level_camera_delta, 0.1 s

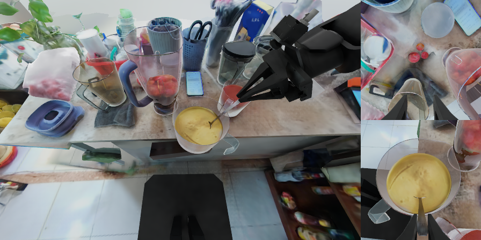R 144 199 178, -70 71 -7, -10 0 99, 11. L -141 59 414, 11 98 13, 75 0 -66, 27. Base. Camera 381, 0 86 50, 100 0 0

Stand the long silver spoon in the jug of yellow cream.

R500503500500500500489 L500500500500500500501
